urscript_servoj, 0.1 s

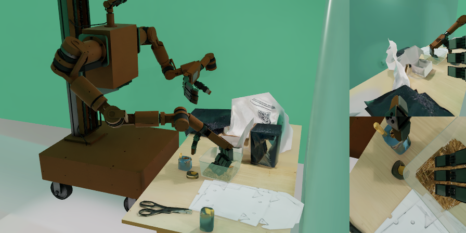R joints 144 -87 -127 -44 49 43 -26, 533 -112 79, -63 -33 -70, -77 36 52, 84, tips -130 -39 142, -186 -135 128, -162 -164 123, -140 -193 114. L joints -97 -54 -119 84 -105 -135 -20, 411 432 268, 93 2 -36, 15 -93 32, 121, tips -131 38 143, -217 178 106, -192 209 104, -162 233 93. Camera 982 -1742 915, -32 88 -34, 94 34 0
servoj([2.5053, -1.5181, -2.2204, -0.7754, 0.8571, 0.7529, -0.4622]) # right
rq_move(67) # right
set_thumb([-0.130, -0.039, 0.142]) # right
set_index([-0.186, -0.135, 0.128]) # right
set_middle([-0.162, -0.164, 0.123]) # right
set_ring([-0.140, -0.193, 0.114]) # right
servoj([-1.6845, -0.9411, -2.0758, 1.4674, -1.8304, -2.3515, -0.3556]) # left
rq_move(0) # left
set_thumb([-0.131, 0.038, 0.143]) # left
set_index([-0.217, 0.178, 0.106]) # left
set_middle([-0.192, 0.209, 0.104]) # left
set_ring([-0.162, 0.233, 0.093]) # left

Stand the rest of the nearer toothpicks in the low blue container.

servoj([2.5045, -1.5194, -2.2213, -0.7723, 0.8586, 0.7464, -0.4645]) # right
set_index([-0.187, -0.136, 0.128]) # right
set_middle([-0.163, -0.165, 0.123]) # right
set_ring([-0.140, -0.193, 0.113]) # right
set_thumb([-0.132, 0.038, 0.143]) # left
set_index([-0.216, 0.178, 0.107]) # left
set_middle([-0.192, 0.209, 0.105]) # left
set_ring([-0.161, 0.233, 0.093]) # left
